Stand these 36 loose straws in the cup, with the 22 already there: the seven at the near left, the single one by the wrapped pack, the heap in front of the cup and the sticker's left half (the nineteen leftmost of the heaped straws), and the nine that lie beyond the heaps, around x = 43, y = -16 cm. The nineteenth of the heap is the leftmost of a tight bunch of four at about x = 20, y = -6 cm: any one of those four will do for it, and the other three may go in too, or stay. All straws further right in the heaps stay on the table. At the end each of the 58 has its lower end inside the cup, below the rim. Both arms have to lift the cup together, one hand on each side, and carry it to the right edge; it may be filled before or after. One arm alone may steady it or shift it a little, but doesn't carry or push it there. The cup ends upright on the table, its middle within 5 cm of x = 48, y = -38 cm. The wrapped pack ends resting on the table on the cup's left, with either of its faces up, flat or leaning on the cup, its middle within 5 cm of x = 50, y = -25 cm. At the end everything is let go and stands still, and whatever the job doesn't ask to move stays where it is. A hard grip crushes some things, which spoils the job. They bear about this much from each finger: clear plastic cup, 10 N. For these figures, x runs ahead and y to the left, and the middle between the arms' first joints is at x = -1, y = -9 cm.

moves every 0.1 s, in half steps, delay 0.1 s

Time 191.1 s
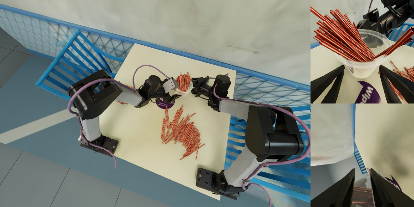C569 R545653342437537569506590457032 L531653328589534529531499405074

R551524482493486503500 L565506510
R554524485493486503500 L567506513500494502500
R556528486493486503500 L567510513500492502500
R549532484493486505500 L561512511499494504500
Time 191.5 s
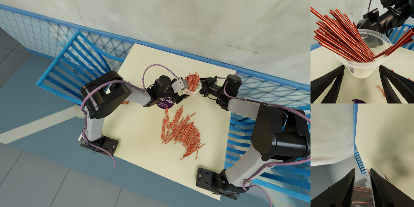C569 R557652342438536569507591459032 L543653328590533529531500405074

R553538481490486506500 L564518508497492503500
R554548479486486507500 L566522508497494505500
R547550480486486509500 L558524508496494507500
R552552479486486509500 L562526507496494507500
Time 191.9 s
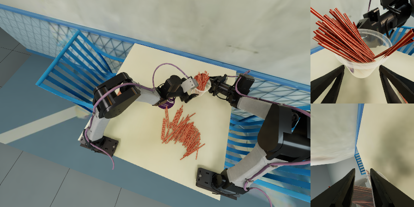C569 R571651343439536570509592461032 L557652330590531529531500405074

R554554479485486511500 L566526506496494507500
R547554480485488511500 L559526509496492507500
R552554477483488511500 L562526507496494507500
R555556475483488511500 L564528506496494507500
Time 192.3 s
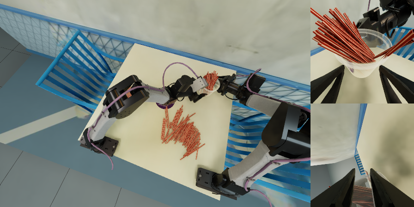C569 R581651344438536570510592462032 L567653330590532529531500405074

R548554478483488513500 L558524507498494508500
R553558475483488513500 L562526505498494508500
R557560474482490515500 L566528506496494507500
R545560473482492515500 L554526508496494507500
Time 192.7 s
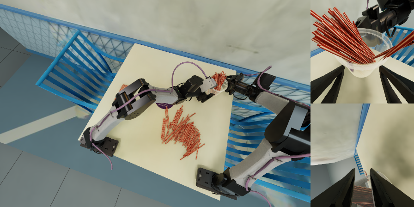C569 R592651345438536569511592463032 L579653331590532530531500405074

R543564471482492517500 L548528504496494507500
R541566472480492516500 L546530506496494507500
R538576476482492517500 L543540509499494506500
R531586472482494517500 L533552507499494506500
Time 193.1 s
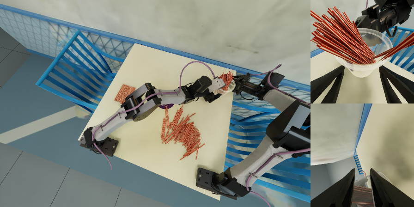C569 R604652346437536569512592463032 L590655331590532529531500405074

R511584468482494517500 L514548503498494508500
R503586470482496517500 L503550507498494508500
R497580475484496515500 L496546509499494506500
R496578479486496515500 L495540513502494502500
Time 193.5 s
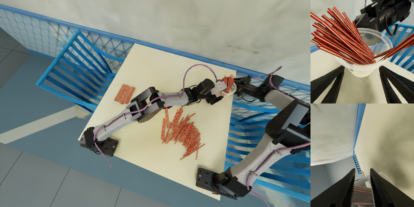C569 R606658345436537567512591461032 L593660330589534528531500405074

R498576479486498515500 L495540513502492502500
R498568479486498515500 L495528513502492500500
R500564480487498513500 L497522516502492498500
R500562480489500514500 L497516516503494497500
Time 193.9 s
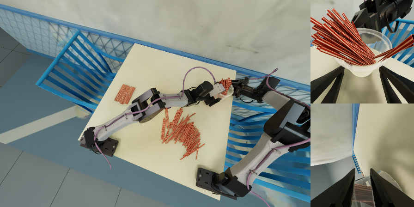C569 R605661345435537566512591460032 L593666329589537528530499405074

R502566480489500512500 L496518518503494497500
R501572478487500512500 L496524518502494498500
R501576478485500513500 L494526517502492500500
R499574475485500513500 L492524517502492500500
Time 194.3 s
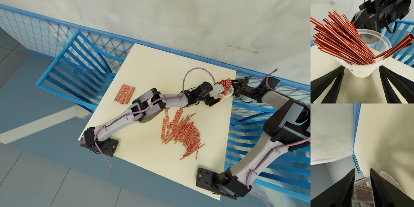C569 R606662345435536567512592462032 L593666329589535528530499405074

R497572475482500515500 L493524515502492502500
R495566474485500513500 L491526514502494502500
R495566474483500513500 L491524514502494502500
R495566474483500513500 L491524514502494502500
R495566474482500515500 L491524514502492502500
R495566474483500513500 L491526514502492502500
R495566474483500513500 L490524516502492502500
R495566474482500515500 L491524514502494502500
R497566475483500513500 L491524514502494502500
R495566474482500515500 L491524514502494502500
R495566474483500513500 L491524514502492502500
R495566474483500513500 L491524514502492502500
R495566474482500515500 L490524516502492502500
R495566474482500515500 L491524514502494502500
R495566474483500513500 L491526514502494502500
R495566474483500513500 L491526514502494502500
R495566474483500513500 L491524514502492502500
R495566474482500515500 L491526514502492502500
R495566474482500515500 L491524514502492502500
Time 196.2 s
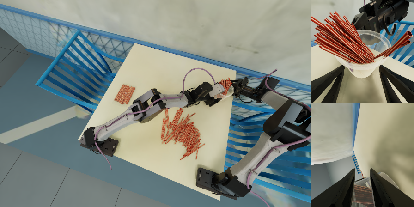C569 R606663345435536567512592462032 L593666330590534528530499405074

R495560474485500513500 L491524514502494502500
R495550476487500512500 L491524514501494504500
R495546478488500510500 L491526514501494504500
R495546478488500510500 L491526514501492504500
